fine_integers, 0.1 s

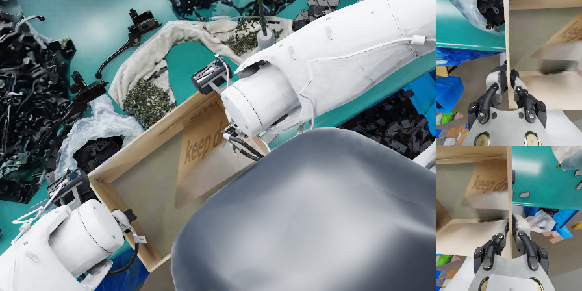R 285 -140 251, 9 -1 -100, -2 -100 0, 4. L 282 174 240, 8 -3 -100, -3 -100 3, 4. Camera 179 12 1025, 14 -11 -99, -61 -79 0
28484,-14046,25136,31342,-368,1340,382,28162,17429,24040,31073,-410,1232,381

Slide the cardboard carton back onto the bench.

28517,-13862,25155,31412,-261,1365,0,28170,17366,24040,31047,-434,1240,4248
